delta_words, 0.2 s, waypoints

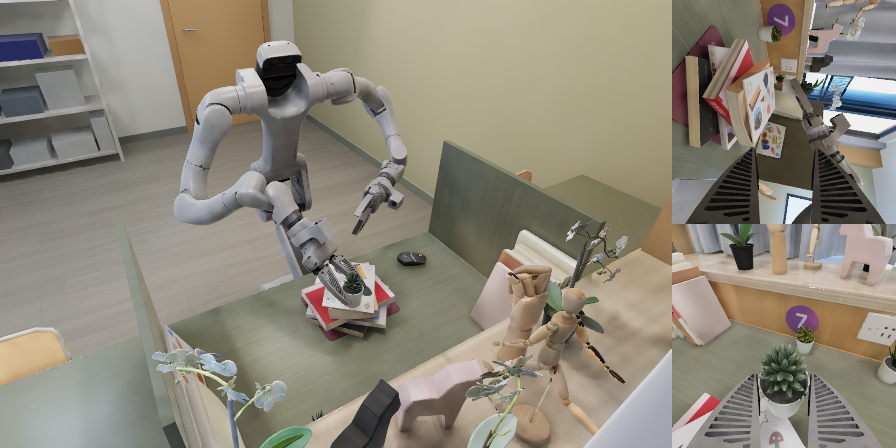R 47 765 793, 65 59 -49, -60 0 -80, 66. L 69 749 1103, -45 11 -89, 7 -98 -16, 74. Base. Camera 948, 0 56 83, 100 0 0

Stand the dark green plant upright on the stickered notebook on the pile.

R left 2 up 5 away 28 ccw 2 close 3 L right 0 open 1 B500500500
